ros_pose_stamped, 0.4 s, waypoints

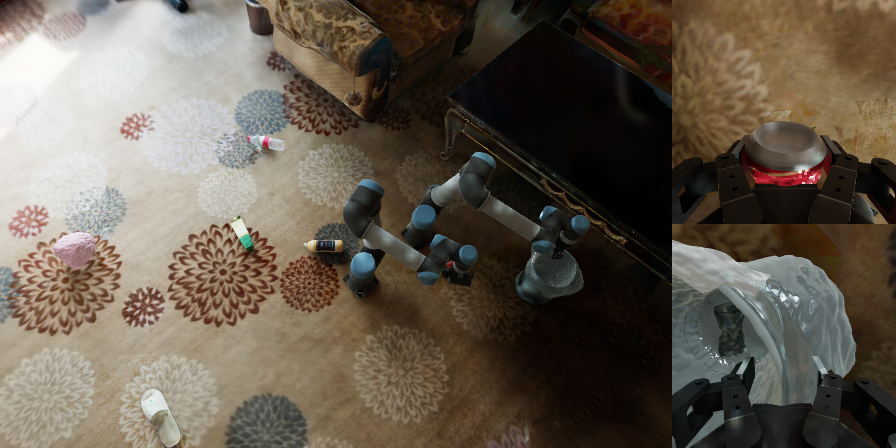R -545 -540 242, 0 0 -100, 53 -85 0, 50. L -337 -52 271, 1 0 -100, 77 63 0, 57. Camera -600 867 2345, 36 -29 -89, -64 -77 0
right_pose: {position: {x: -0.5453, y: -0.5396, z: 0.2421}, orientation: {x: -0.961, y: -0.277, z: -0.001, w: 0.001}}
right_gripper: {position: 0.0500}
left_pose: {position: {x: -0.3366, y: -0.0524, z: 0.2707}, orientation: {x: 0.429, y: 0.903, z: 0.000, w: 0.005}}
left_gripper: {position: 0.0567}

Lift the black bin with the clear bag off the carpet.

right_pose: {position: {x: -0.5454, y: -0.5396, z: 0.2417}, orientation: {x: -0.961, y: -0.277, z: -0.002, w: 0.001}}
right_gripper: {position: 0.0498}
left_pose: {position: {x: -0.3375, y: -0.0532, z: 0.2769}, orientation: {x: 0.429, y: 0.903, z: -0.001, w: 0.003}}
left_gripper: {position: 0.0169}
